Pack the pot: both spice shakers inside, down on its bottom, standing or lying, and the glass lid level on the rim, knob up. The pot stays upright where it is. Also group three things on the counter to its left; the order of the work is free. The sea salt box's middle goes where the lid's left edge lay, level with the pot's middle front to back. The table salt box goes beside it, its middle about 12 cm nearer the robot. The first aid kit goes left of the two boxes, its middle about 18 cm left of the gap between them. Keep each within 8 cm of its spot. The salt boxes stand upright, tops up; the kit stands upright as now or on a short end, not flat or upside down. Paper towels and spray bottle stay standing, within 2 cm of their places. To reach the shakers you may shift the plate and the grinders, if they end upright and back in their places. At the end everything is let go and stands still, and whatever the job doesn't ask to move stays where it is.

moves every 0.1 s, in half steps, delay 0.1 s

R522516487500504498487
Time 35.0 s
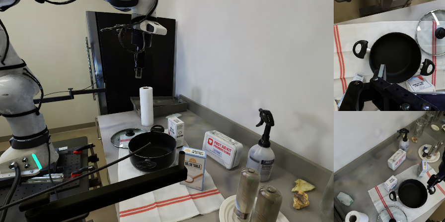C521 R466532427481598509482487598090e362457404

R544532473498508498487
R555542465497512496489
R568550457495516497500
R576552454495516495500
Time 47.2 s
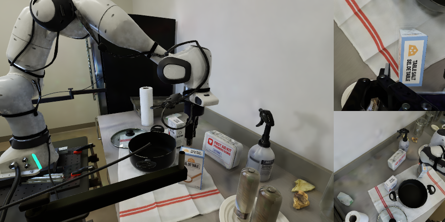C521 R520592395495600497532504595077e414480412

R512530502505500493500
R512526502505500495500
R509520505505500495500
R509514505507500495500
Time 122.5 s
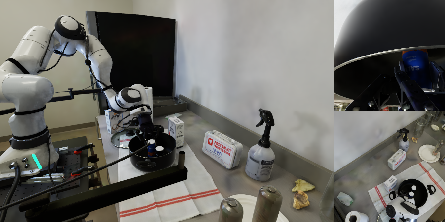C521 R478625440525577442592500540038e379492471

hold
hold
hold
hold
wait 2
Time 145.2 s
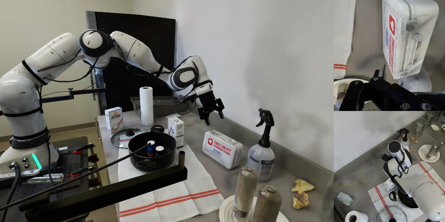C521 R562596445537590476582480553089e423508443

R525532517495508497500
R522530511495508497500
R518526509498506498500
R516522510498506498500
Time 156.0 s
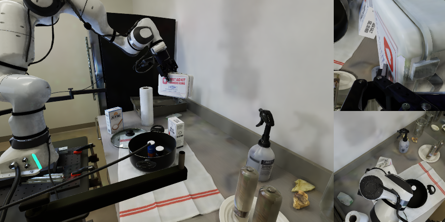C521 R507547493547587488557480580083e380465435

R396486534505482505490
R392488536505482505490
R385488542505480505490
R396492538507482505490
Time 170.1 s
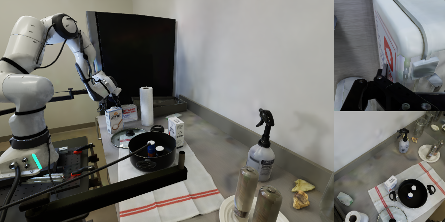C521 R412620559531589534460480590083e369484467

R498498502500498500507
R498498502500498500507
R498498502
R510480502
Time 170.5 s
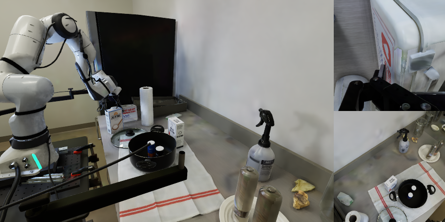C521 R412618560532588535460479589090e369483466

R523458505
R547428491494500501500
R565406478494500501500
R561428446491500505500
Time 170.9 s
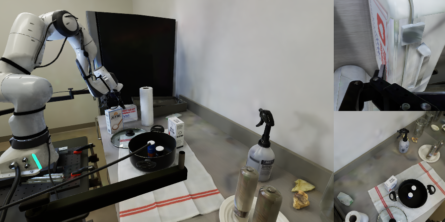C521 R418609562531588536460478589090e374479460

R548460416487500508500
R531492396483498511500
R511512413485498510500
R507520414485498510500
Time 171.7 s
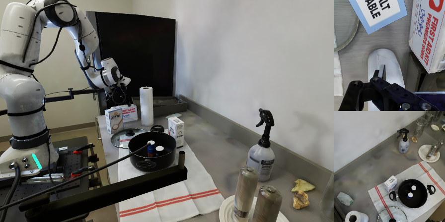C521 R430602540524593527460484590090e382470443

R513508413486500512482
R514506405484498515485
R511504424486500512495
R511490426486500512500
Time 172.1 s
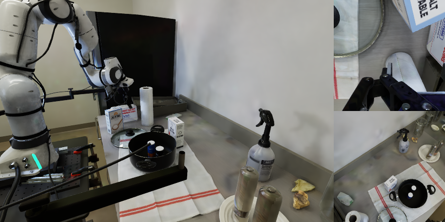C521 R434602528520596522460488591072e382467437

R509478426486500514500
R510466420484498517500
R507472436488498512500
R506476430488498512500
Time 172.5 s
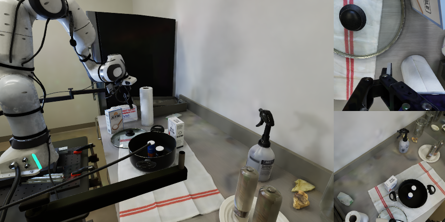C521 R438597517515598515460492591072e380464431

R503486423488500514500
R503490413486500516500
R504494431490500514500
R500514433490500514500
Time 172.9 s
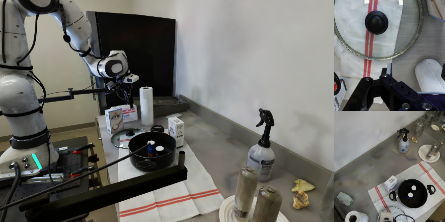C521 R440594506510599509460496591072e376462426

R496534432490500514500
R495550428488500516500
R497546442492500513500
R498550462494500511500
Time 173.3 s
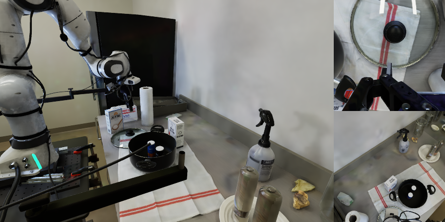C521 R440598495506600503459499591072e376461424

R497554480496502511500
R497558490496502511500
R499560496497500509500
R504556497497500507500
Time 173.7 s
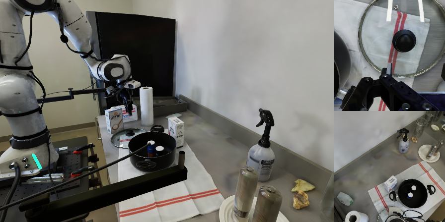C521 R439602491503600501459501591072e377462424

R508550501
R510546502
R511542504
R511542506501502504500
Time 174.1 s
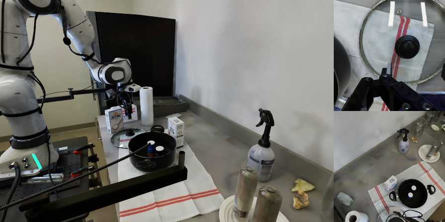C521 R438606490501600499459501591072e380463426

R511542504
R511538506
R511532508
R512526510
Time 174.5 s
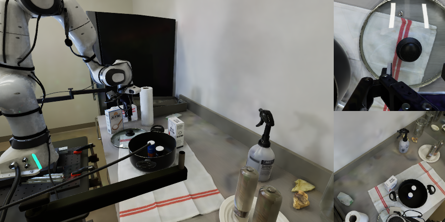C521 R438609489500600499459501591072e382463426

R514524512
R514522512
R514522512
R512520510
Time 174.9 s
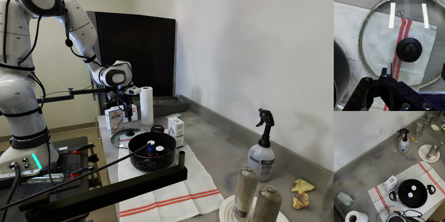C521 R438610489500600499460501591072e383464427

R509516509
R507510507
R503502506
R501496504
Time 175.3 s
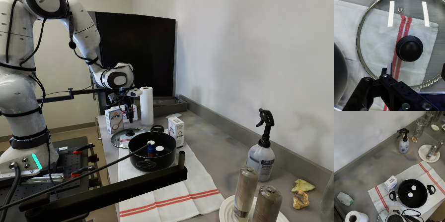C521 R440612490499600500460500592072e385465428

R498494500
R496494499
R496496499
R495496497
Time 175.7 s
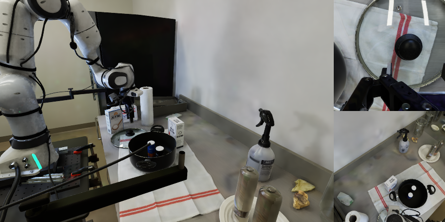C521 R440612491500600500460500591072e386465429

R495496497
R497496494
R497496494
R497496494
R497496496
R495496497
R495496497
R495498495
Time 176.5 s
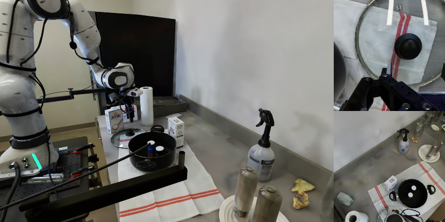C521 R440612491500600500459500591072e385465429

R495500495
R495500497
hold
hold
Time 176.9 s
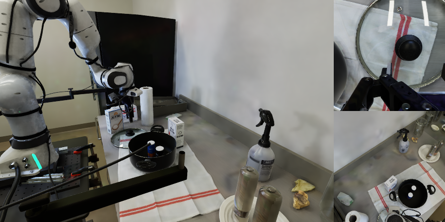C521 R440612490500600500459500591072e385465428

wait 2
R498522500
R494546499
R494568501
R499586504
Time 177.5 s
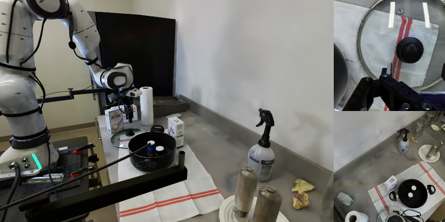C521 R438614489500600498460501592072e386466430

R503594510
R506596513
R508588515
R511580519
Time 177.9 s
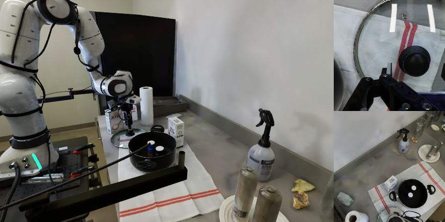C521 R437625488499600498460502592072e392470434

R515558520
R517540522
R517528522
R517520520
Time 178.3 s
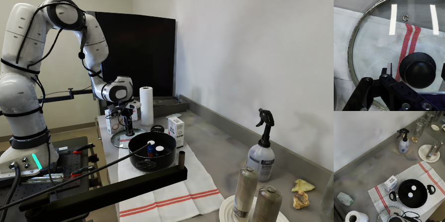C521 R437630488499600498460502592072e396473437

R515518518504500497460
R510518515502500498460
R507514509502500500460
R503510506500500500460
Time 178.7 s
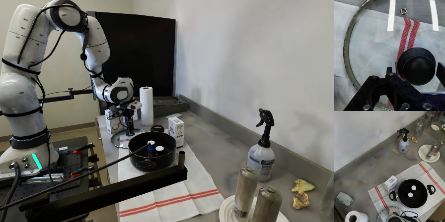C521 R438632490500600499460501592050e397474438

R502504502500500500460
R500502500500500500460
R500504498500500500460
R500504498500500500460
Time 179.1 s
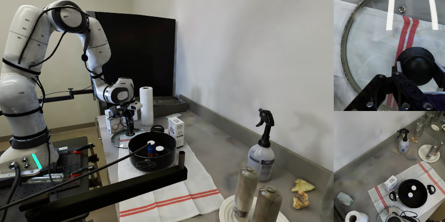C521 R439632490500600499460501592046e397475438

R500496498
R500488498
R500480498
R500470498
R500460500
R500448500
R500442498
R498434498
R495438497
R495444495
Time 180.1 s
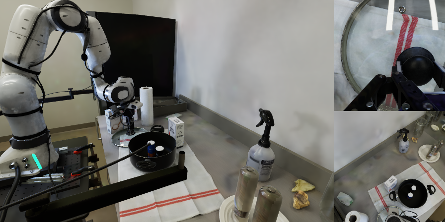C521 R440630491501600499460501591046e397474438

R493450493
R493456491
R491458491
R493460493
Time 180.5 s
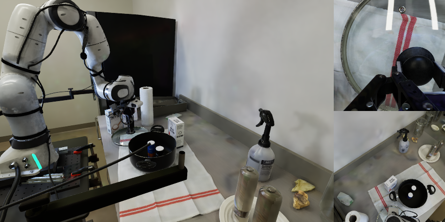C521 R439628491500600499460501592046e395473437

R497464494
R499472496
R502482498
R502494500
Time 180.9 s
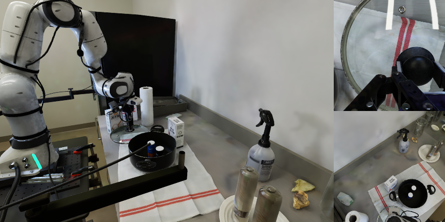C521 R438624490500600499460501592046e393471434

hold
R503506504
R503506504
R505506505
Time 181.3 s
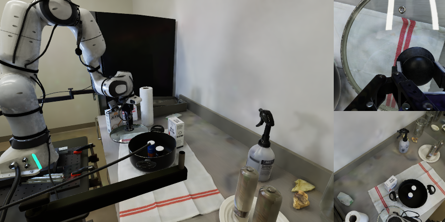C521 R438623490500600499460501592046e391469433

R505506505
R504466501500506500490
R504426497500512500490
R504382489500522500490
R506346483500530498490
R511330464500538498490
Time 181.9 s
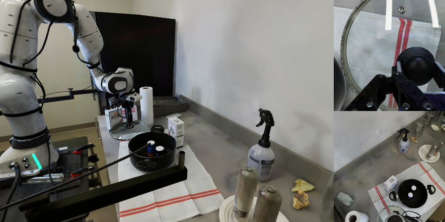C521 R439613490498600499468500595046e385466429

R512330448499542496490
R527352421499548496490
R540378401497552496490
R549416396498548498490
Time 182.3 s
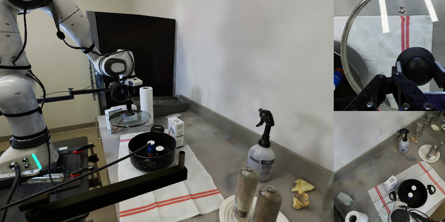C521 R444591482499600500487500599046e372459419

R554444401500544498490
R555464411500542498490
R538480442500532500490
R540486445500530500490
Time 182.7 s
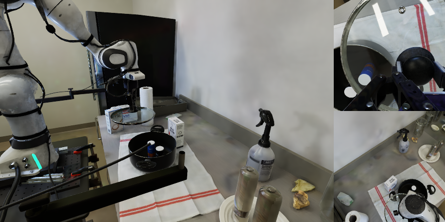C521 R452584468500600500506500600046e366458413

R546488445498530500490
R559486435498534500490
R551486448498528498490
R559490447498528498490
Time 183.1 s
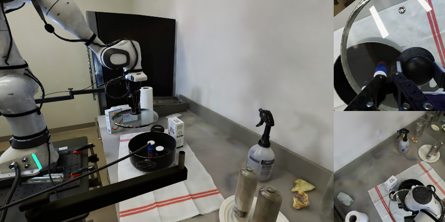C521 R457583459499600500519500598046e367458412

R564498444498530498490
R573504436498532498490
R565506450498526500490
R569518449496524501490
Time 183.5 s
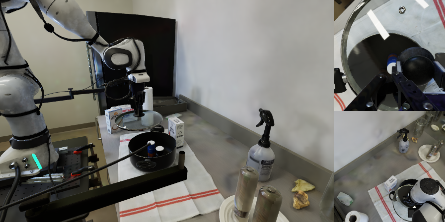C521 R463583450499600501531499595046e369458411

R573530451496524499490
R575536448496526499490
R570534455496522499490
R565538462495518497490
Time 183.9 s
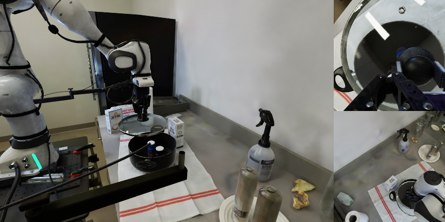C521 R470588442498600501540500591046e375459412

R559536473497514496490
R553536478497512494490
R550532480497510496490
R544526483497510496490
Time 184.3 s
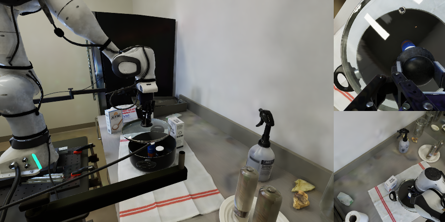C521 R473592439498600501543500590046e379460412

R542522486497508496490
R541520488497508494490
R539518488497508494490
R539518488497508496490
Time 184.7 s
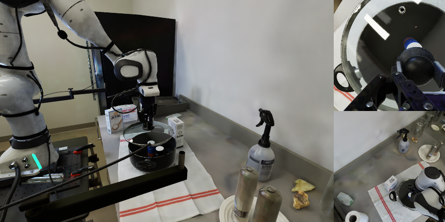C521 R475594437498600500545500589046e382461413

R537516488497508496490
R535512491497506496490
R531510493497506496490
R530506496497506496490
